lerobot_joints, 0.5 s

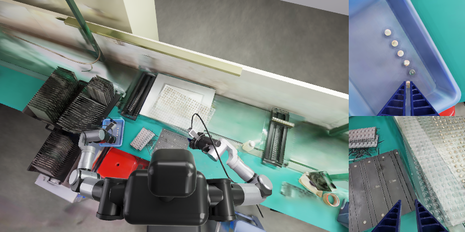R joints -10 -56 23 -132 -50 55 -92, 343 -122 168, 46 54 -70, 77 -64 0, 22. L joints -15 52 -6 -75 61 68 125, 368 432 30, 25 -15 -96, -50 -86 0, 8. Camera 20 -39 1330, 38 1 -93, 1 -100 -1
{"right_j1.pos": -9.5, "right_j2.pos": -55.9, "right_j3.pos": 22.8, "right_j4.pos": -131.9, "right_j5.pos": -50.2, "right_j6.pos": 55.1, "right_j7.pos": -91.9, "right_grip.pos": 21, "left_j1.pos": -14.6, "left_j2.pos": 51.8, "left_j3.pos": -5.7, "left_j4.pos": -75.2, "left_j5.pos": 61.0, "left_j6.pos": 67.7, "left_j7.pos": 125.5, "left_grip.pos": 8}

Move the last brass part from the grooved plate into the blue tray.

{"right_j1.pos": -9.5, "right_j2.pos": -55.9, "right_j3.pos": 22.8, "right_j4.pos": -131.9, "right_j5.pos": -50.2, "right_j6.pos": 55.1, "right_j7.pos": -91.9, "right_grip.pos": 22, "left_j1.pos": -15.9, "left_j2.pos": 50.8, "left_j3.pos": -5.9, "left_j4.pos": -70.9, "left_j5.pos": 61.5, "left_j6.pos": 66.3, "left_j7.pos": 128.4, "left_grip.pos": 0}
